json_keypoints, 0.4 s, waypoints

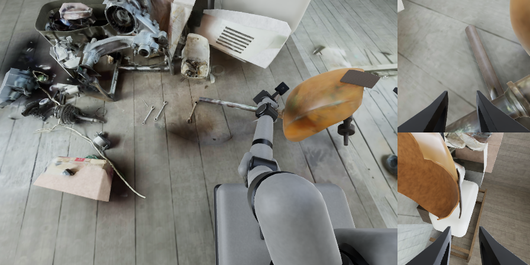R 437 -324 438, 68 69 -25, 5 30 95, 29. L 598 -35 137, 61 -40 -68, -71 -65 -25, 29. Camera 81 295 909, 41 1 -91, -1 -100 -2
{"right": {"points": [355.9, -406.9, 468.3, 435.9, -331.3, 414.5, 438.5, -316.7, 461.3]}, "left": {"points": [524.8, 13.5, 219.1, 580.3, -51.2, 131.0, 615.5, -19.0, 143.4]}}

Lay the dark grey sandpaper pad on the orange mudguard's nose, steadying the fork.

{"done": true}
